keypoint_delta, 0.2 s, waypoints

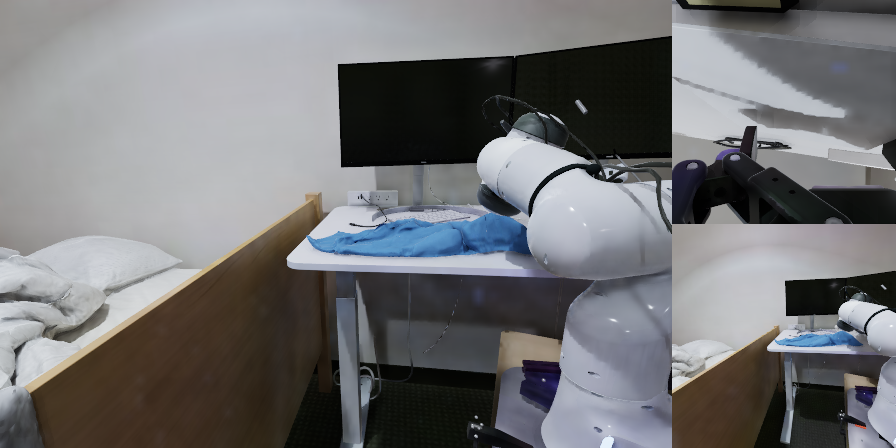R 929 284 1000, 81 57 -15, 9 14 99, 88. Camera 300, -1 24 97, 100 5 0

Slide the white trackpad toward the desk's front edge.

R496500500501500499501500499
